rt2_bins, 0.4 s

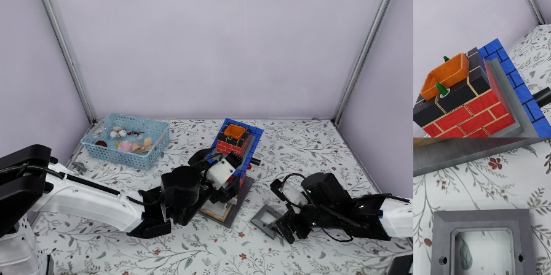R 203 -188 62, 46 47 -76, 72 -70 0, 93. L 255 -19 224, 83 -55 -6, -49 -69 -53, 93. Camera -184 17 678, 77 1 -64, 1 -100 -1

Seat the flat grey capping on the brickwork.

0 132 132 117 126 131 128 0 128 128 128 128 128 128 0
